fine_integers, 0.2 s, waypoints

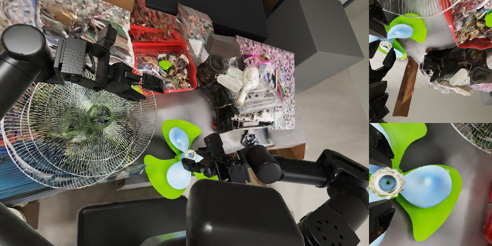R 279 -153 104, 41 20 -89, 45 -89 1, 52. L 439 36 313, -6 -85 -53, -10 -52 85, 68. Camera 146 196 923, 29 -36 -88, -11 -93 35
27864,-15269,10380,-28755,-6863,-6978,5171,43866,3550,31259,21220,-1421,-115,6843

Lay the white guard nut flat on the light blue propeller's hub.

27814,-15229,10315,-28750,-6842,-6986,4475,43889,3553,31270,21215,-1405,-132,6830
